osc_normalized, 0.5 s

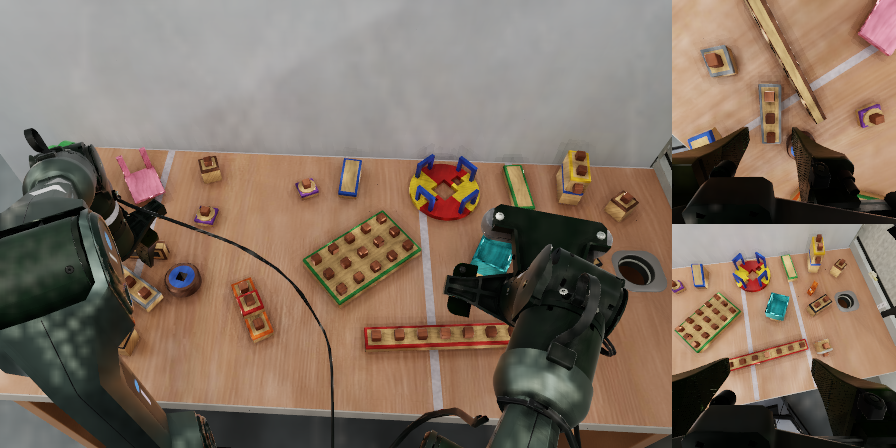R 186 -217 158, 44 -8 -89, -18 -98 0, 100. L 255 285 54, 1 2 -100, 85 -53 0, 53. Camera -112 -31 712, 58 3 -81, 6 -100 0

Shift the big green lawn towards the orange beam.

[0.000, 0.000, 0.000, 0.000, 0.000, 0.000, -1.00, 0.196, -0.218, 0.091, 0.002, -0.017, -0.448, -1.00]
